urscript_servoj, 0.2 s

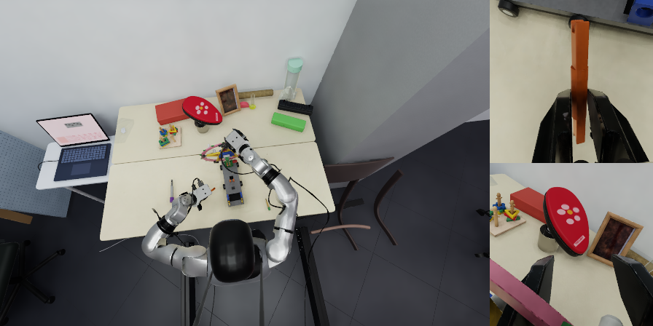R joints -97 -40 71 31 76 22 -2, 479 -5 259, 83 50 -25, 56 -77 31, 47. L joints -40 70 -26 -33 -33 62 -41, 275 135 85, 39 -41 -82, -88 -42 -21, 12. Camera 45 -41 994, 38 -2 -93, -9 -100 -2
servoj([-1.6949, -0.6976, 1.2430, 0.5388, 1.3323, 0.3851, -0.0353]) # right
rq_move(110) # right
servoj([-0.7036, 1.2193, -0.4463, -0.5718, -0.5693, 1.0769, -0.7096]) # left
rq_move(219) # left

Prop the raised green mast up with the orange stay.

servoj([-0.5969, 1.0932, -0.2990, -0.6153, -0.6205, 1.0764, -0.5140]) # left
rq_move(255) # left
